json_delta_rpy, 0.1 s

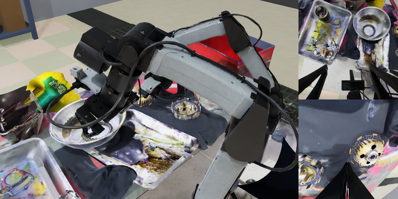R 430 -121 57, 18 -2 -98, 98 0 18, 2. L 275 357 309, 45 1 -89, 2 -100 0, 98. Camera -112 740 741, 46 -68 -57, -83 -55 0

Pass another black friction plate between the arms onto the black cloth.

{"right": {"position": {"x": -0.4, "y": -0.4, "z": -0.2}, "grip": 0.01}}
